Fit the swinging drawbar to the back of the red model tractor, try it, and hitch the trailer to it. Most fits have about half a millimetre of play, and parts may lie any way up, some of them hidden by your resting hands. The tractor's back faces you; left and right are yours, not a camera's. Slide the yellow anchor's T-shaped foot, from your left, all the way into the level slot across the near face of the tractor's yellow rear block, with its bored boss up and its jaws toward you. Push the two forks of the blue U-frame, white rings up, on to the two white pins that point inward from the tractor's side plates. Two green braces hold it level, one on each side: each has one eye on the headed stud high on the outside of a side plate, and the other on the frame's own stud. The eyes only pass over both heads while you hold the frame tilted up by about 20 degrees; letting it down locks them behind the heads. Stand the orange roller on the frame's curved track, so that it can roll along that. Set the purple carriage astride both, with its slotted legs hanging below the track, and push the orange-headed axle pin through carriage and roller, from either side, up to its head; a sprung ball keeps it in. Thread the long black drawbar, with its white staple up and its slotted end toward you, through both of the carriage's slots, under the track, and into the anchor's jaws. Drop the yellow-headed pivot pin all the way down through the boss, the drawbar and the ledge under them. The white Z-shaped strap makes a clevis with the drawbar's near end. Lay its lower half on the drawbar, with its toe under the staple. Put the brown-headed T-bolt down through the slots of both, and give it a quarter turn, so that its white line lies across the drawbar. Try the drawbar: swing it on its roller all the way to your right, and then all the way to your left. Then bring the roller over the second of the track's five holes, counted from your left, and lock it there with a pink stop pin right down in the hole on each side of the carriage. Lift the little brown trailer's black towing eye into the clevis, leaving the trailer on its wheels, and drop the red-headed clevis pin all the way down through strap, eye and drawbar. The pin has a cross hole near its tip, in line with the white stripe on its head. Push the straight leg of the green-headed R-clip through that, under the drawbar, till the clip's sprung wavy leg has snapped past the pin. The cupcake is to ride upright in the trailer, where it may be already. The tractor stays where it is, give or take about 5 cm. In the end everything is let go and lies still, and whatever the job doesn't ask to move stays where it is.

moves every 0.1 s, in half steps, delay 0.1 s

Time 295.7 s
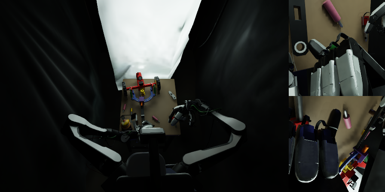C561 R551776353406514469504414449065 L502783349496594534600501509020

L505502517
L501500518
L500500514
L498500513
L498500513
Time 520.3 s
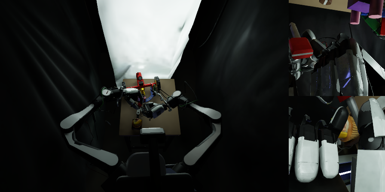C561 R502759372446583512555525579019 L496755375576531443554517582024

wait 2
R502480482
R503460460499502499500
R506454455510500502506
R507460462521500504506
R512480472530500502510
R512490475535498502509
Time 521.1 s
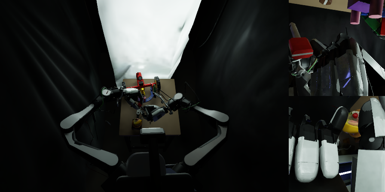C561 R503752364444581521555517582022 L496755375576531443554517582024

R509494477537498503512
R507494479535498502510
R509496477535498502513
R510494479537496503511
R510496479537496500513 L503500497510512504490
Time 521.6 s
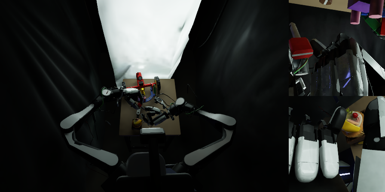C561 R504750359440567544551490585032 L496755375576531443554517582024

R509496480537496500511 L504500493521522510490
R507494479535496502513 L504498493527526513490
R507496479534496500511 L503496494527524513490
R507496479535494499513 L503498492524524513490
R507494482537494500510 L501498493524522513490
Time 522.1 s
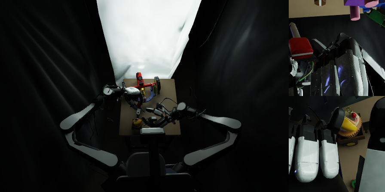C561 R505748355437550560547463580043 L494756374560552439567509574024

R507494482535494502513 L501498496525522514490
R507496482537492500511 L503498494525524514490
R507496479535492499513 L503498494525524514490
R507494482535492499511 L501498493524524516490
R507494482535492499513 L501498493524524516490
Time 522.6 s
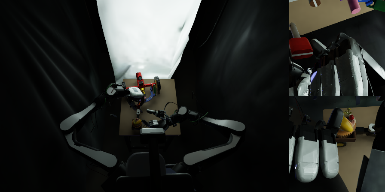C561 R506746350431528567542440568053 L493757373540571443579504561024

R507494482535492499510 L503498494525524514490
R506498489520496500508 L503498494514516509490
R504498490517496500510 L503498494511512509490
R503498489523494500509 L500500497515514510490
R504496487524494499508 L501498496515516510490
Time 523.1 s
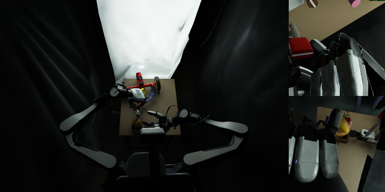C561 R507745347427512567538425555062 L493758373525583450586505550024

R504498493513498499506 L501498493518518513490
R501500499503500500505 L501500496522522514490
R500502500500500500505 L501500493524524516490
R500502500499500499505 L501500493522524517490
L501500493524524519490
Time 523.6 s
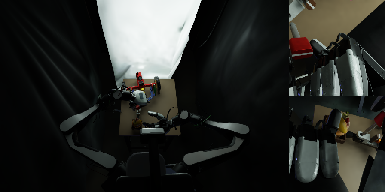C561 R508745346426509567537422551064 L492758371505593463593509536024

L501500493524524519490
L504498493514516511490
L504498496504508504490
hold
hold
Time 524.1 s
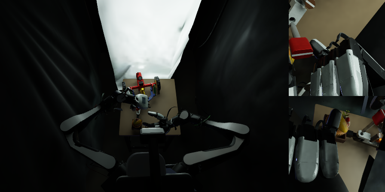C561 R508745346426509567537422551064 L492758370494596472595514526024

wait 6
L499506501503500500490
L500512503507502501490
L500512500
L499508496
hold
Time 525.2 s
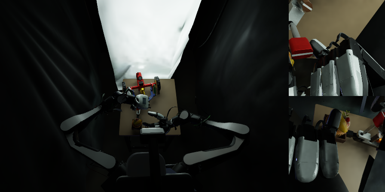C561 R508745346426509567537422551064 L493760371493597476596514525024

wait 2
L497504497
L496506496
L496508499
L497508500
L499510501
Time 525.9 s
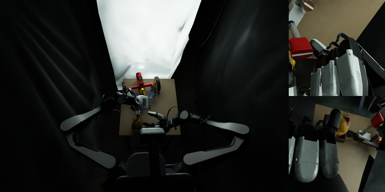C561 R508745346426509567537422551065 L493761370492597476596514525024

L500510503
L499510501
L499510501
L499508501
L499504501
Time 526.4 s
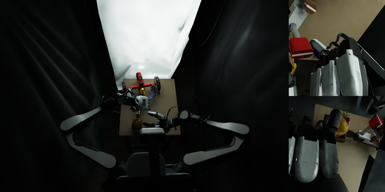C561 R508745346426509567537422551065 L493763370493597476596514525024

hold
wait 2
L499504501
L499508501
L499512501
L499512501
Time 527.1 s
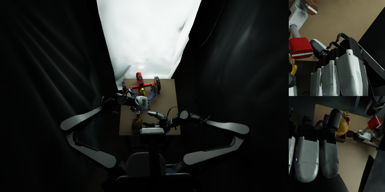C561 R508745346426509567537422551065 L492764371493597476596514525024

L499512501
L499512501
L499512501
L499512501
L499512501
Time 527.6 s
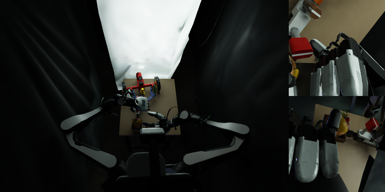C561 R508745346426509567537422551065 L492767371493597476596513526024

L500512500
L500512500
L499512501
L499508501
L499504501
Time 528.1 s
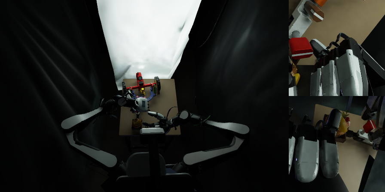C561 R508745346426509567537422551065 L492769371493597475596514526024

hold
hold
L499504501
L499508501
L500512500499498499490
L501512501
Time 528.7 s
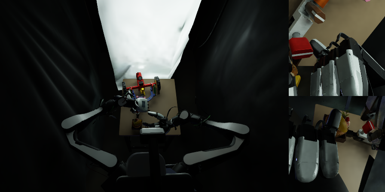C561 R508745346426509567537422551065 L492770371493597475596513526024

L499512501
L500512500
L500512500
L500512500
L500512500
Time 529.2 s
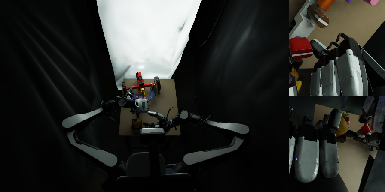C561 R508745346426509567537422551065 L492773371494597475596513527024

L500512500
L500508500
hold
hold
hold
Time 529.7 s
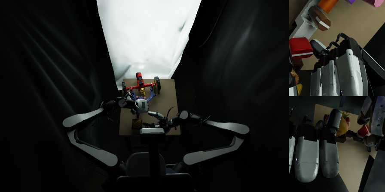C561 R508745346426509567537422551065 L492774371494597475596513527024

L499502501501500501516
L499502501501500501516
L499502501501500501514
L500500497499500501508
L500498497500500500506
L503498500500502500505
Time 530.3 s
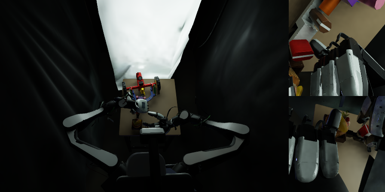C561 R508745346426509567537422551065 L492775371493597476595514527030

hold
hold
hold
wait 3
R507510501487506498500 L500476506
R514518506473514495500 L503452511
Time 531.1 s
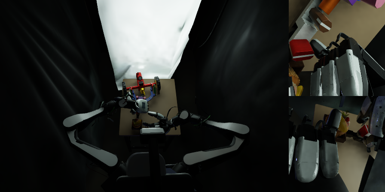C561 R508746346428513568538425554065 L492773371492596474595515526031

R518526507468518493496 L505444517501500499496
R521528510469518491500 L504450518
R518526510469516491500 L501472510
R518526507468516493500 L501488504
R517524506469516494500
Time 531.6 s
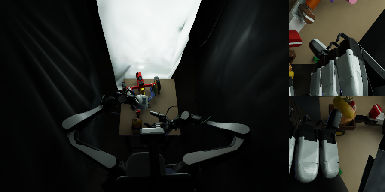C561 R512751348439535571542438567065 L493765374493597475596513526031

R518526507470516493500
R515526507469516491494
R514526506469516491494
R514524506470516493493
R514524506470516493495
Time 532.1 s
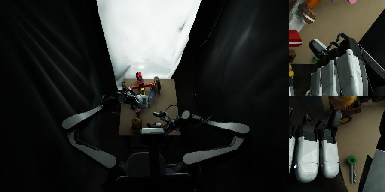C561 R515757350453558567549454574060 L493765374493597475596514526031

R515526507470516493494
R515524507469516494500
R514524509469518494495
R513522510470518493500
R513522510470516493495
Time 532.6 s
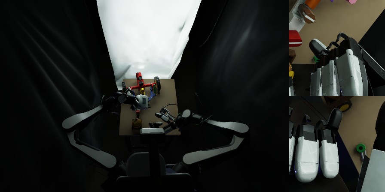C561 R520764352469579553560473575053 L493765374493597475596514526031

R513522507470516493500
R513522510472516494494
R513522510472516494495
R513524510470516493494
R513524510470516493500
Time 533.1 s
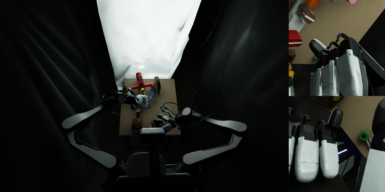C561 R524770354481592534570488571046 L493765374493597475596514526031

R513522510470516493495
R513522510470516493500
R506514509484508496500
R504512507486508497500
R506514506482510496500
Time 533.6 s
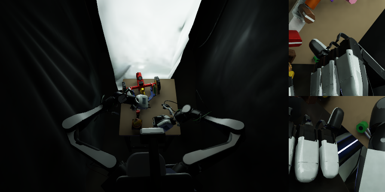C561 R526774355489598519576497565043 L493765374493597475596514526031

R507514507482510496500
R503508506489506497500
R501508504492506497493
R504510504487506496493
R507512504484508496495
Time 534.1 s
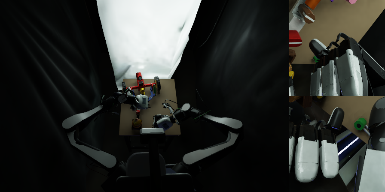C561 R528777356494600507581501559038 L493765374493597475596514526031

R506512506486508497500
R501508504493504499500
R499504501
hold
hold
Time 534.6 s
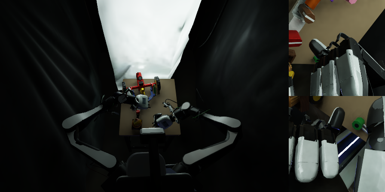C561 R529778357496600499583504555037 L493765374493597475596514526031

hold
R500504492486502494500
R499506484472502488500
R492502483469500488500
R489500483472498488500
R489502483473498487500
R489502483473498487500
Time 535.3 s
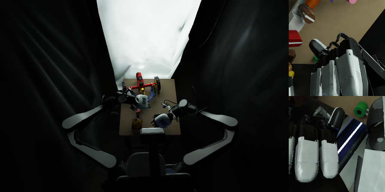C561 R529779352507597475585507552037 L493765374493597475596514526031

R489502483472498486500
R489502483473496484500
R489504486476496484500
R489502486480496486500
R492502489485496487500
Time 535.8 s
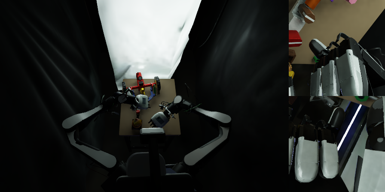C561 R528780348521586454586507551037 L493765374493597475596514526031

R492502489485496487500
R492504489483498486500
R492504489485498487500
R492502494492498494500
R494500500
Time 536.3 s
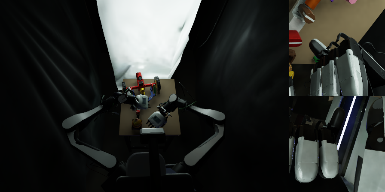C561 R527781345530577444586504551037 L493765374493597475596514526031

hold
hold
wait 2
R500504500513500507500
R500510500525502514500
R504510496530504516500
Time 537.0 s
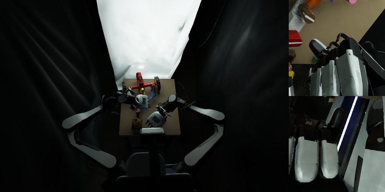C561 R525781346526583451585505552037 L493765374493597475596514526031

R510510493528506514500
R510508496530506516500
R510508496530506516500
R513510496528506514500
R513510496528506514500
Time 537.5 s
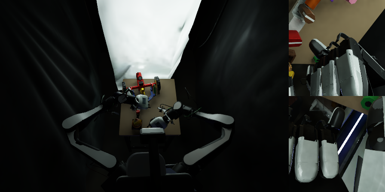C561 R525783346510596475585504552037 L493765374493597475596514526031

R513512496528504514500
R514514494527504513500
R513524496515504507500
R513528496506504500500
R507526499503502500500
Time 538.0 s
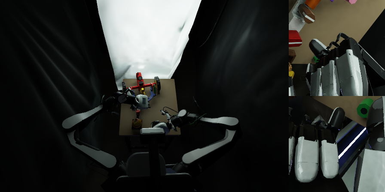C561 R526787346500600494586503552037 L493765374493597475596514526031

R503522500
R503520497
R501520499
R501520499
R501518499
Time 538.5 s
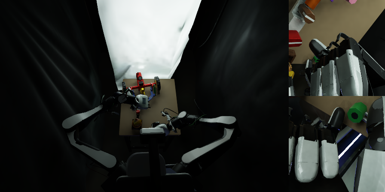C561 R526790346499600495586504551037 L493765374493597475596514526031

R501512499501502499488
R500512497500502497488
R499512496500500497487
R497512494499498499493
R496510493500498500476
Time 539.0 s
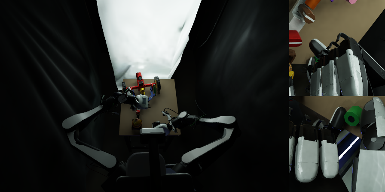C561 R527791347499600496587503550023 L493765374493597475596514526031

R494508491500498500478
R496506490497498500485
R496506490497498500485
R496506490499498499485
R496506490
R496506490
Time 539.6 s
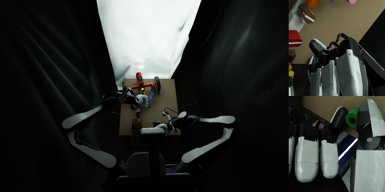C561 R527791347499600497587502550018 L493765374493597475596514526031

R497506491
R497506491
R497506491
R496506490
R497506491
R496506490
R496506490
R497506491
R497506491
R497506491
R496506490
R497506489 L499498499496488490500
R497506491 L496496499490476482500
R497506491 L493496499488470476500
R499506490 L484496504489468477500
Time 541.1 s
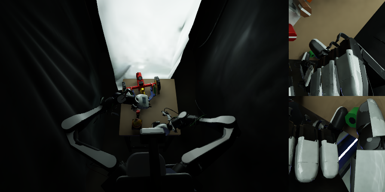C561 R527791347499600497587502550018 L495764372506595469593505535031

R496506490 L484496504487466479500
R497506491 L484496504487466479500
R497506491 L486496503487466481500
R496506490 L484496501487466481500
R497506491 L487496501487466481500
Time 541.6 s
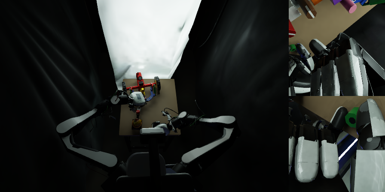C561 R527791347499600497587502550018 L493762373535586464578493562031

R496506490 L487496501486466483500
R496506490 L487496501485466484500
R497506491 L489496500485464484500
R497506491 L489496500485464484500
R499506490 L489496500485466484500
